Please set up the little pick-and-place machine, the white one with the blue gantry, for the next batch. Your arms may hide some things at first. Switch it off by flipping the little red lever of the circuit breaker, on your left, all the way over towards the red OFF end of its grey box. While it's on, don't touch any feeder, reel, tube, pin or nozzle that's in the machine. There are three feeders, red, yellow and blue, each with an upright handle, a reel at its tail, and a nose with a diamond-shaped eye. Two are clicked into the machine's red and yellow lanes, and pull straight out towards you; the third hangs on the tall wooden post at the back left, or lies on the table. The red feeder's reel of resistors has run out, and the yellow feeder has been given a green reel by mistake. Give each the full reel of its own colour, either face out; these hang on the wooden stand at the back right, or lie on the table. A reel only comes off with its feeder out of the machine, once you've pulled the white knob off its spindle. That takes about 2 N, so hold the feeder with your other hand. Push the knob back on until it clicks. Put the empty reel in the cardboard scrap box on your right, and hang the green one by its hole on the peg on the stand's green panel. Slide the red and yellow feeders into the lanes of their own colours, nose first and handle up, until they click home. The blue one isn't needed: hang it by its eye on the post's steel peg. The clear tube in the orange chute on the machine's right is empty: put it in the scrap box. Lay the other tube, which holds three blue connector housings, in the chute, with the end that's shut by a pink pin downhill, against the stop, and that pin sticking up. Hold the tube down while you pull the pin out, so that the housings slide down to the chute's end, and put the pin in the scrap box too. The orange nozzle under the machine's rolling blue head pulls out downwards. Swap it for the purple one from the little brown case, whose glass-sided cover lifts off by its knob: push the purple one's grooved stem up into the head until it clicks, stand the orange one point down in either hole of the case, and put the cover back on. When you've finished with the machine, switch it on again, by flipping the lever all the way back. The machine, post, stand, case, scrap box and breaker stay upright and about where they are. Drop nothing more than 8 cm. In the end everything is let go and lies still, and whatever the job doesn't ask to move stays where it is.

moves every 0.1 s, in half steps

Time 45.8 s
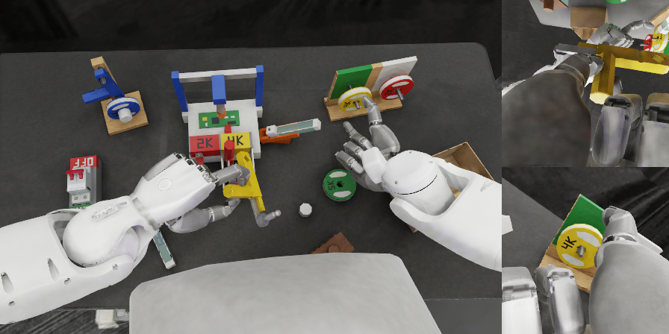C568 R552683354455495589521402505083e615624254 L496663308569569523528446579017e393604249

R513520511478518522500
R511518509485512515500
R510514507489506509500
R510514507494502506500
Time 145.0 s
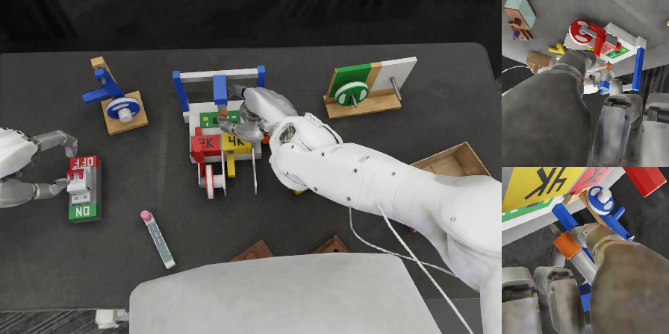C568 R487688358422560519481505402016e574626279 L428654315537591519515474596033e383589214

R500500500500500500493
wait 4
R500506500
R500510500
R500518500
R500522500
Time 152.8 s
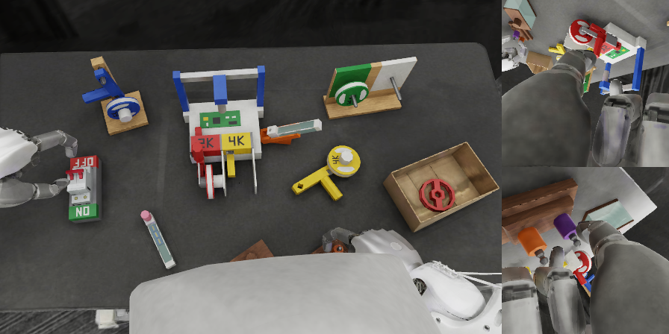C568 R537699287438578503496500400027e626612240 L428654315537591519515474596033e383589214

R486526495
R486522497
R488518497
R494510500500500498478
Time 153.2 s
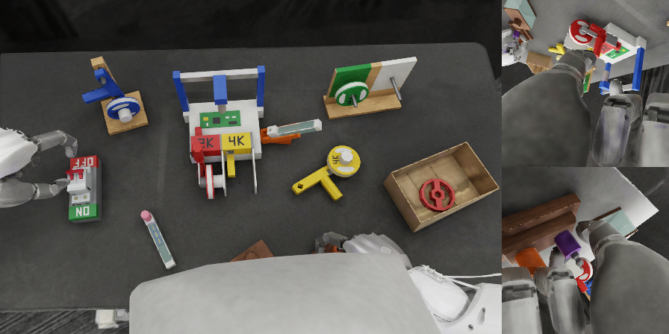C568 R534703286438579502496500400022e624614244 L428654315537591519515474596033e383589214

R500502500500500498478
R500500500500500500494
R500500500500500500494
R500500500500500500494
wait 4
R500488500
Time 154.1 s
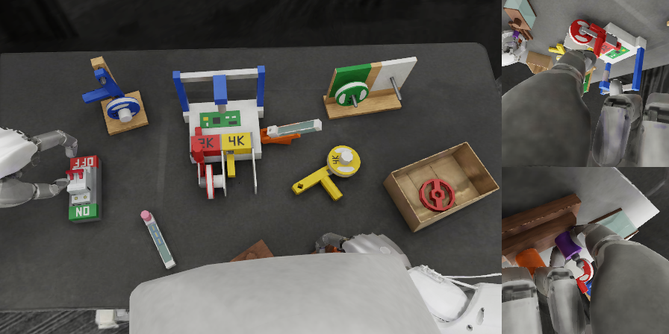C568 R534703286439579502496500400015e624614244 L428654315537591519515474596033e383589214

R500476500
R500472502500502500490
R498472504500504500490
R486474525498512498490
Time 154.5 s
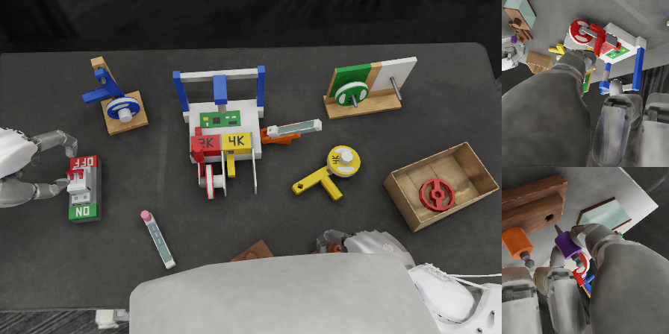C568 R533697288439579504493500400015e625612243 L428654315537591519515474596033e383589214

R475476544498518498490
R455476567498520498490
R441476588498522498490
R434474601500520500490
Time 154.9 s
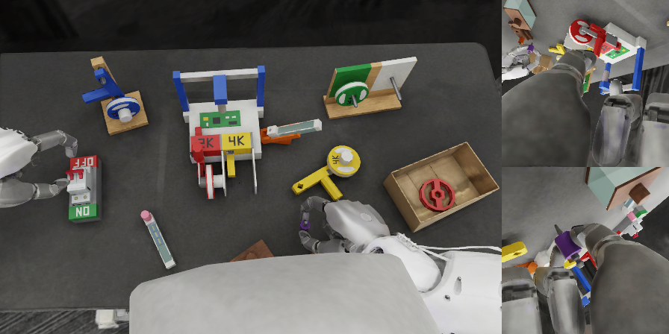C568 R524692304442580513477499403015e616613256 L428654315537591519515474596033e383589214

R432474607500516500490
R429474611500512500490
R431472613502510500490e414476578
R438474610502506502490e421482560
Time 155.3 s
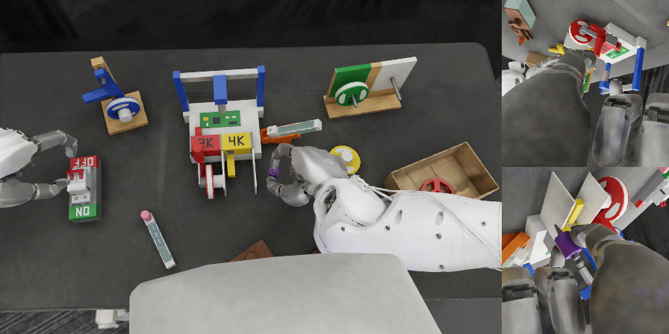C568 R510687329443580518467498405015e600610273 L428654315537591519515474596033e383589214

R438476608
R447484594504498502490
R454490579
R465500560e442494524
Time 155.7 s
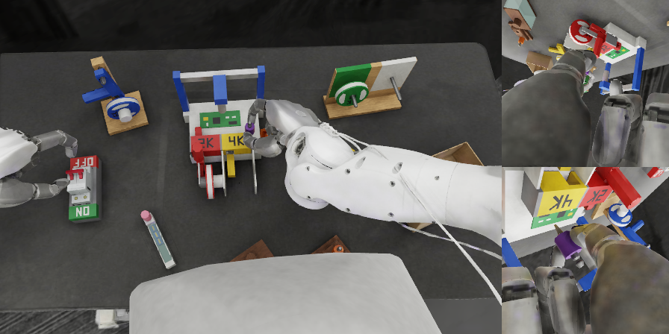C568 R499684348442579520468500405015e586611280 L428654315537591519515474596033e383589214

R471508544e446492520
R474518530
R477530518
R477534516
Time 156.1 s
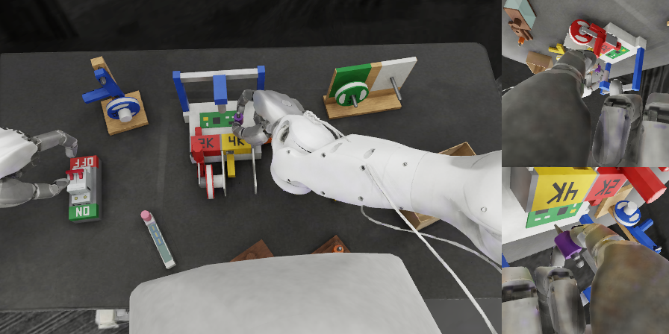C568 R494688355442579520468500405015e577613283 L428654315537591519515474596033e383589214

R477534516
R475526514
R473518514e458508505
R475506506e467498506
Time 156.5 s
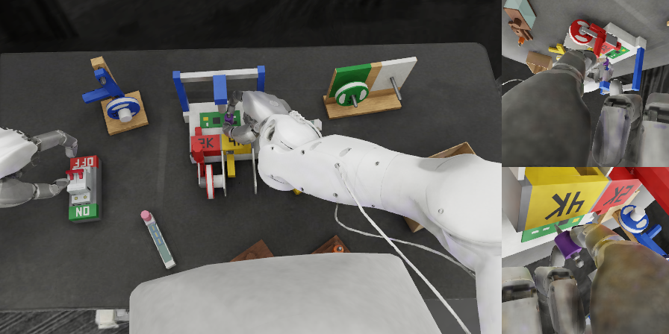C568 R489693358442579519468500405015e569617283 L428654315537591519515474596033e383589214

R478494500
R490496499
hold
hold
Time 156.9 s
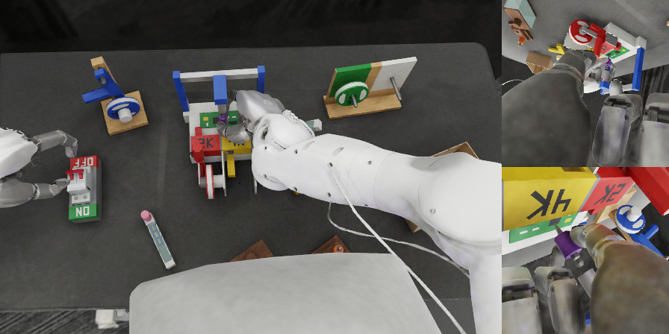C568 R487693358442579519468500405015e567616284 L428654315537591519515474596033e383589214

hold
R502494502
R502488502
R500488502
R500488500
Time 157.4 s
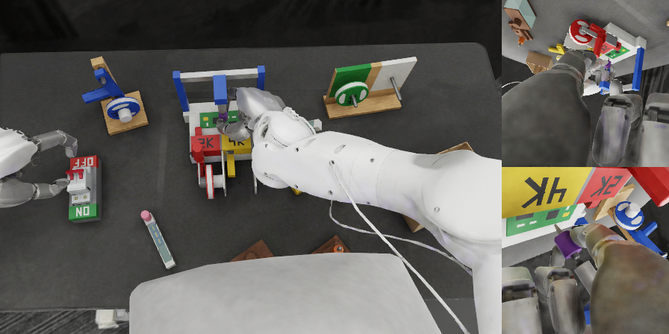C568 R487690358442579520468500405015e568615284 L428654315537591519515474596033e383589214

R500488498
R502486500
R500486500
R500488500
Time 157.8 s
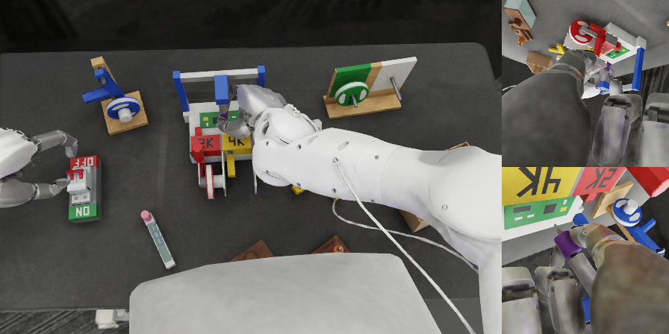C568 R487688358442579520468500405015e569613284 L428654315537591519515474596033e383589214

R498492500e496484504
Re494488504
hold
hold
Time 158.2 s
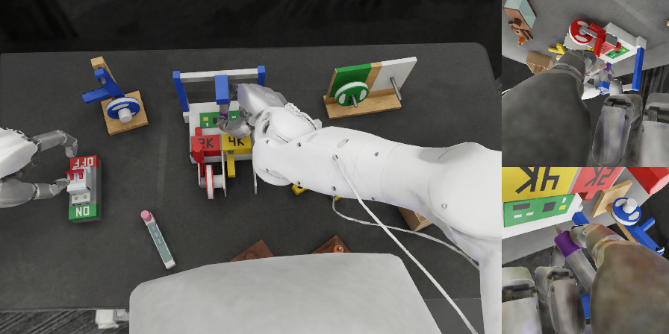C568 R487688358442579519468500405015e568612285 L428654315537591519515474596033e383589214

hold
hold
hold
R498498500502500500517
R498498500502500500517
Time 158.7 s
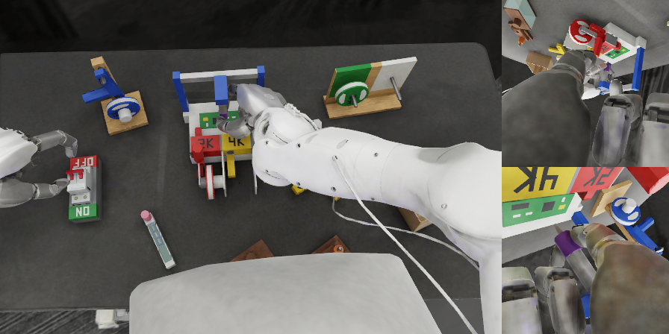C568 R487687358442579520468500405021e568612285 L428654315537591519515474596033e383589214

R500500502500500500511
R504504500
R502504498
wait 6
R512490497
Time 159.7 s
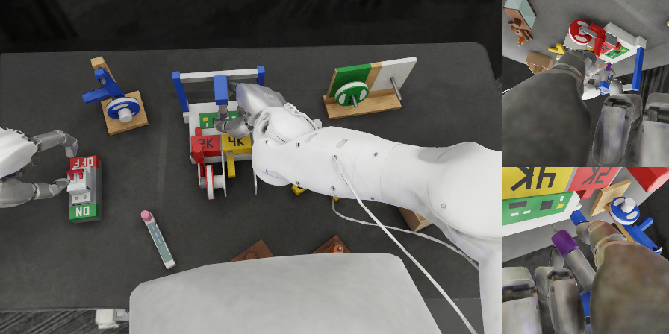C568 R487687358442579520468500405027e569611285 L428654315537591519515474596033e383589214

R523480494
R529474492
R529474490
R526482474500490500500
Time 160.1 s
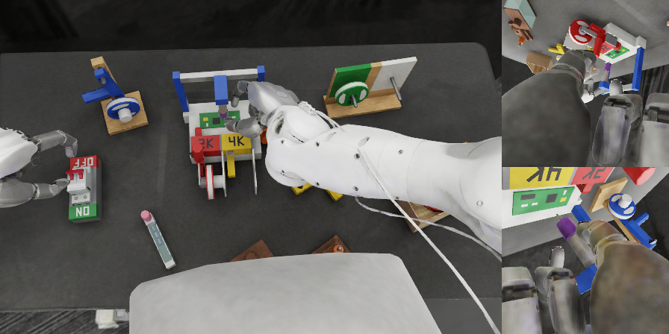C568 R493682355441579519470500405027e576606284 L428654315537591519515474596033e383589214

R521488455500480498500e535460495
R522496423499466492500e539452491
R522502399499456490500
R523510381499450488500
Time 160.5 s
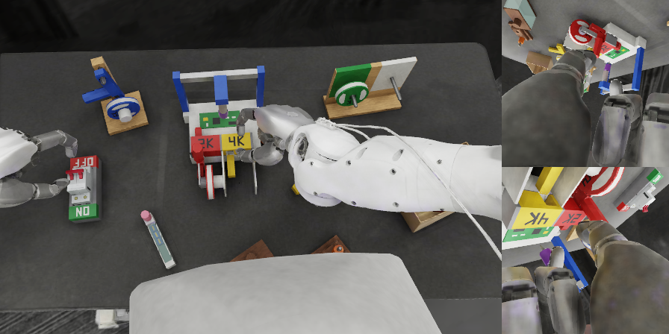C568 R497682336444583501498500400027e585597282 L428654315537591519515474596033e383589214

R520512369499444484500
R518512367501446482505
R516510371506448480505
R515506385505454482500
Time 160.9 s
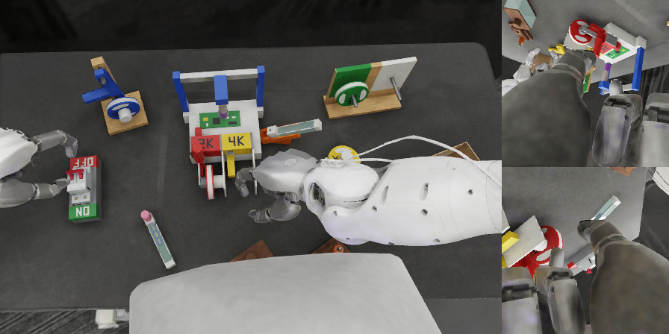C568 R501685307459590483537500407031e589589279 L428654315537591519515474596033e383589214

R514504397507462486500
R510506417507470488500
R507504434507478490500
R503506456504484494500
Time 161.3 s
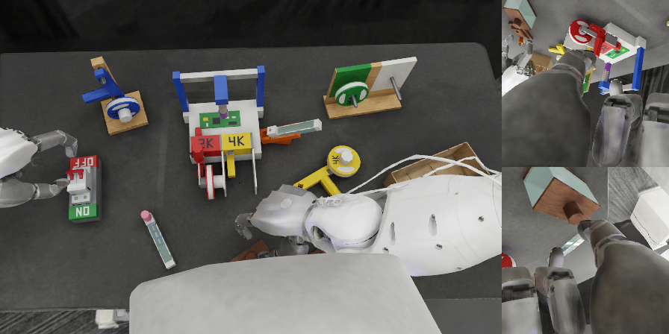C568 R503686290471594480556500417031e588583278 L428654315537591519515474596033e383589214

R500508476502490496500
R499504488
hold
hold
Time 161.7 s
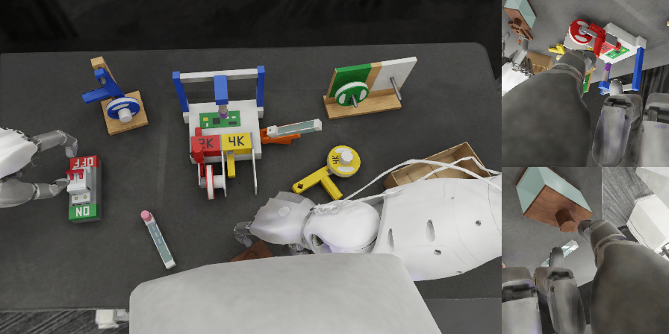C568 R503687288473594480558500419031e587583279 L428654315537591519515474596034e383589214

hold
R496512498
R492526493500504500500
R493530491
R490530493
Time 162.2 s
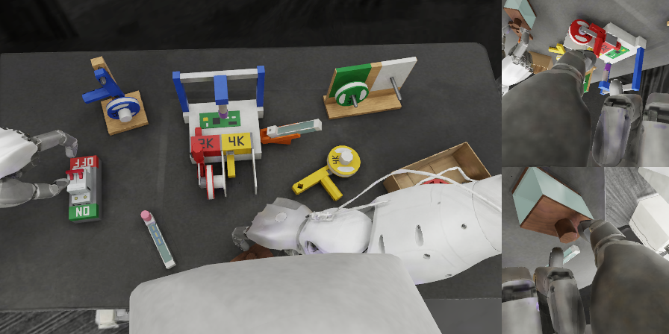C568 R502692287472594481557500418031e585587280 L428654315537591519515474596034e383589214

R492526495
R494522496
R496512498500500500475
R498502498500500500475
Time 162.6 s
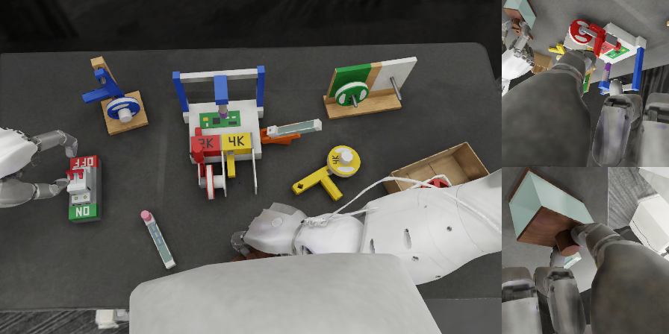C568 R501696286472594481557500418017e583590282 L428654315537591519515474596034e383589214

R500500500500500500493
R500500500500500500493
R500498500500500502493
hold
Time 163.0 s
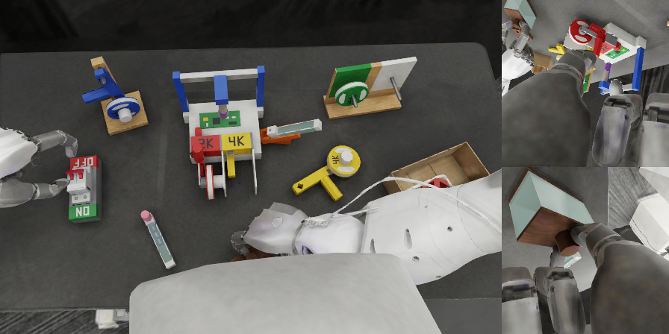C568 R501695286472594481557500418017e583590282 L428654315537591519515474596034e383589214

hold
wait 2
R500486500
R500474500
R500466502
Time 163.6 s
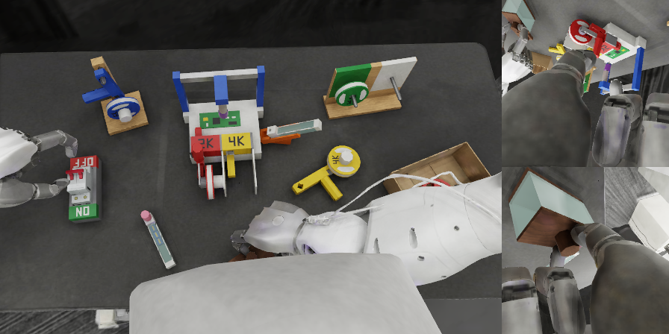C568 R501692286472594480557500418017e584587281 L428654315537591519515474596034e383589214

R500462500
R514466501
R528472502
R554474502
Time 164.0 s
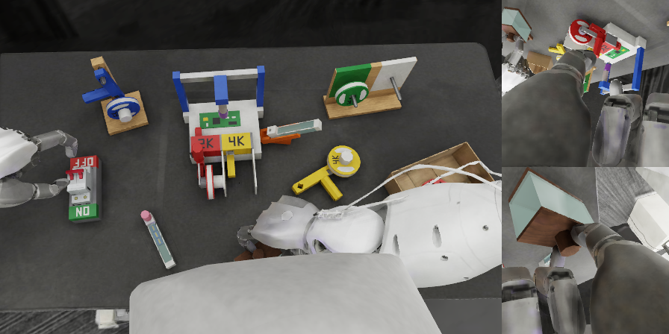C568 R506685286471594480557500418017e590581276 L428654315537591519515474596034e383589214

R578472504
R594470507
R602470506500500502490
R590474507
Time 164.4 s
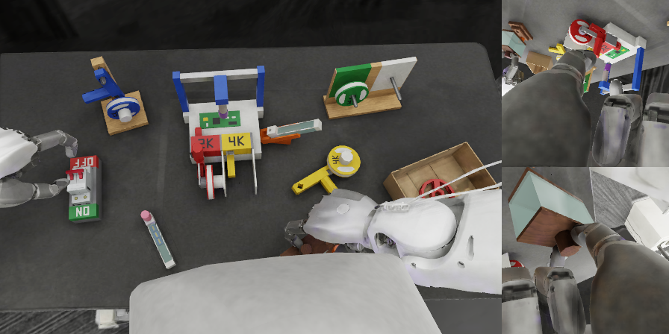C568 R526679287471594480557500418017e604574265 L428654315537591519515474596034e383589214

R576478508500500500490
R560488509
R543496509502500498490
R526510506
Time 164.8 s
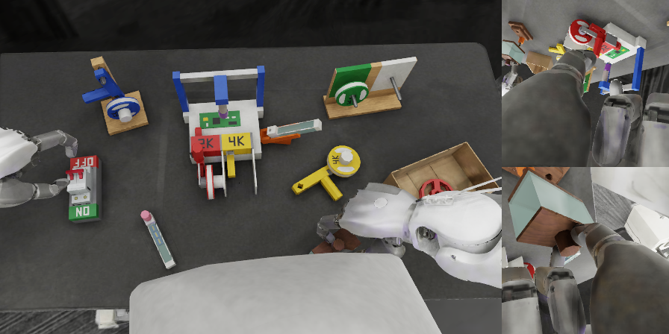C568 R537677288472594480558500418017e611571257 L428654315537591519515474596034e383589214

R512522503
R504534500
R500540502
R500532500
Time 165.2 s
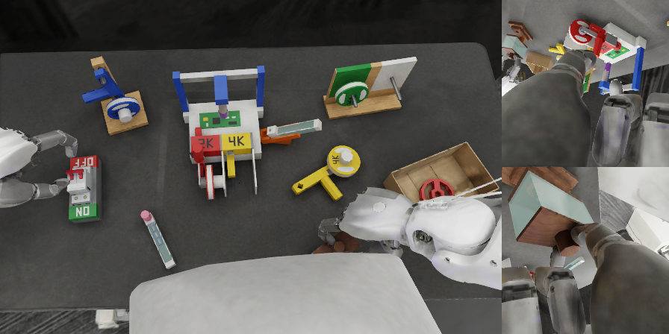C568 R538684289472594481558500418017e610576260 L428654315537591519515474596034e383589214

R500524500
R500512502
hold
hold
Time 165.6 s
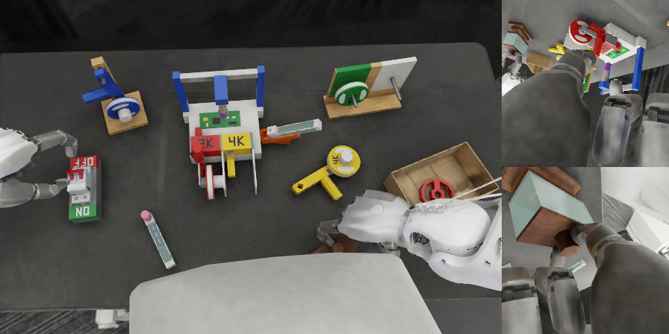C568 R538686289472594481558500418017e609578262 L428654315537591519515474596034e383589214

hold
R498506500
R498514498
R498516498
R498514500
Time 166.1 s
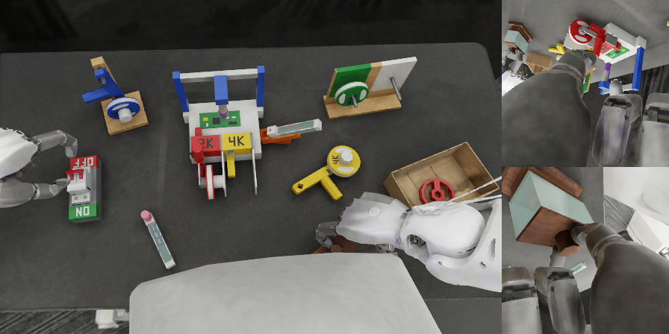C568 R538689289472594481558500418017e609580263 L428654315537591519515474596034e383589214

R500512500
R500512500
R500512500
R500512500
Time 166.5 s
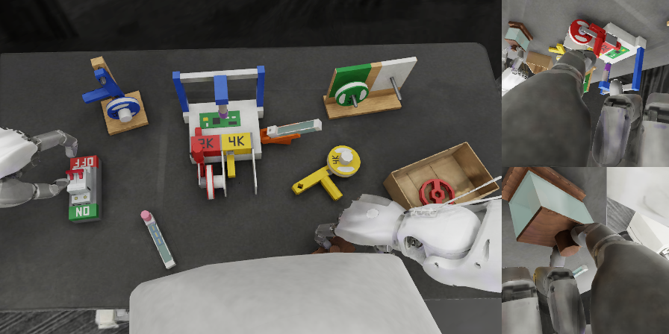C568 R538692289472594481558500418017e608581265 L428654315537591519515474596034e383589214

R500506500500498500520
R500500500500498500520
R500500500500500500512
hold
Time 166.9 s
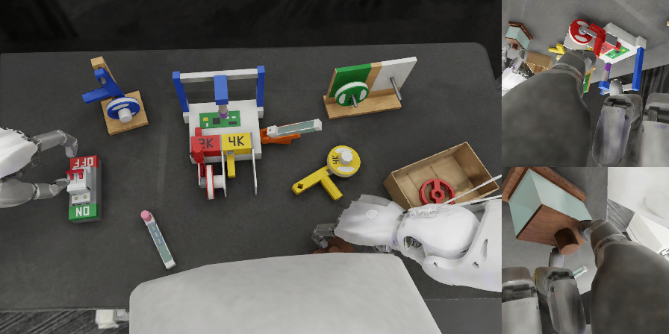C568 R538692289472594481558500419031e608581265 L428654315537591519515474596034e383589214

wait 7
R504488502
R508474505
R510468507
R512464507
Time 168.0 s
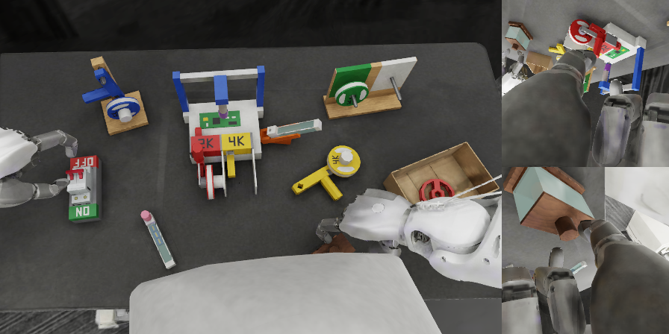C568 R540687290472594481558501419031e608578263 L428654315537591519515474596034e383589214

R503472516503498492500
R494482528507496485500
R478498550512496475500
R467510570513496467500
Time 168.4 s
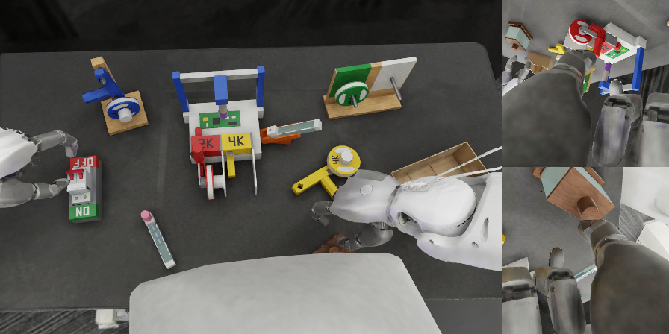C568 R537684299487598487560497420031e601573266 L428654315537591519515474596034e383589214

R458528581513500461500
R451544591515504457500
R454548579513506461500
R463546569513508467500
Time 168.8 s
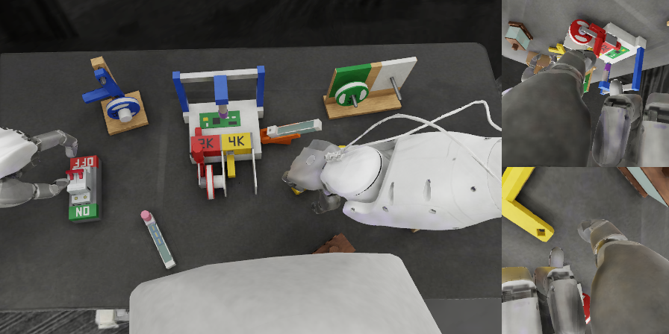C568 R528693318516599497554489416031e579576279 L428654315537591519515474596034e383589214

R472540554510506475500
R479536541507506481500
R490528525505506486500
R497520512503502490500
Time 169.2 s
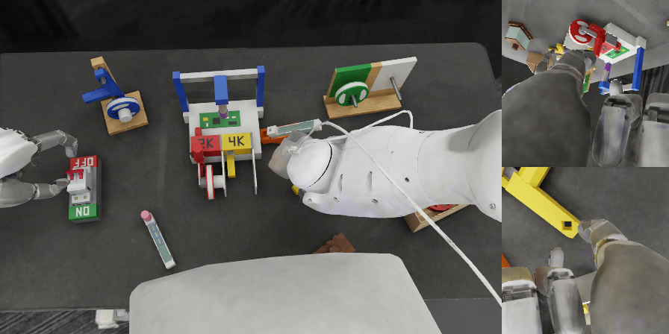C568 R524700325529596501548487414031e568583284 L428654315537591519515474596034e383589214

R500510504
Re508508501
Re512506501
hold
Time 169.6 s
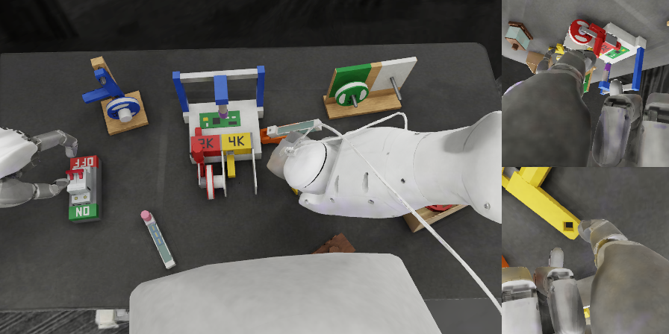C568 R524701326530595502548486413031e568584284 L428654315537591519515474596034e383589214

hold
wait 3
R506510500
R512520501500498502500
R512526501
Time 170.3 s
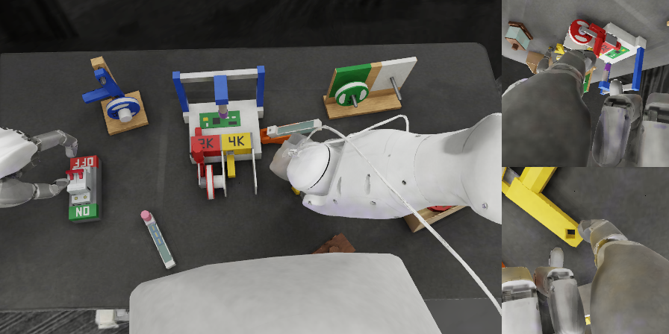C568 R526703326530595502549486414031e568586284 L428654315537591519515474596034e383589214

R510528501
R508524501
R506520500
R502510498500500500476
